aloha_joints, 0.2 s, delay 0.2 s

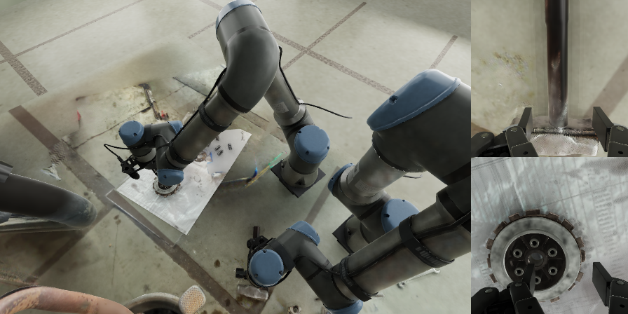R joints -115 -120 -109 -41 90 -33, 460 -525 63, 0 0 -100, 14 -99 0, 57. L joints -92 -104 -138 -28 90 131, 384 24 62, 0 0 -100, -73 68 0, 60. Camera 472 21 941, -32 -41 -86, -79 61 0
[-1.598, -1.818, -2.407, -0.488, 1.569, 2.279, 0.69, -2.003, -2.102, -1.904, -0.709, 1.572, -0.582, 0.66]

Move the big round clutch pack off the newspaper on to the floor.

[-1.598, -1.817, -2.407, -0.488, 1.569, 2.279, 0.69, -2.005, -2.138, -1.907, -0.667, 1.572, -0.584, 0.66]
